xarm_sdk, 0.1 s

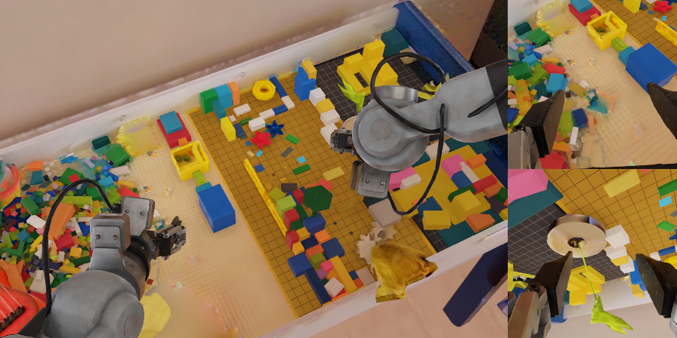R 550 -226 103, 53 -25 -81, 49 87 6, 57. L 542 149 127, 65 -36 -67, -49 -87 0, 69. Camera 65 198 952, 50 -23 -83, -42 -91 0
right.set_servo_cartesian([549.5, -226.3, 102.6, 176.0, 35.4, 148.0])
right.set_gripper_position(484)
left.set_servo_cartesian([541.6, 149.0, 127.1, -179.8, -47.9, -29.3])
left.set_gripper_position(586)

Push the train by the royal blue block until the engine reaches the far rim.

finish()
